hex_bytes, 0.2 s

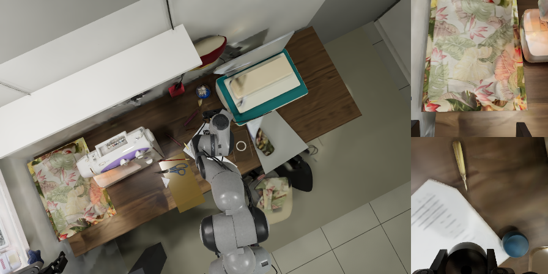R 60 1419 182, -1 100 1, 98 1 19, 40. L -603 1106 -357, -17 90 41, 91 -1 41, 88. Camera 1489, 0 99 11, 100 0 0

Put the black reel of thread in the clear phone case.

6CD8B27DD800800800FE9800800800800800800000
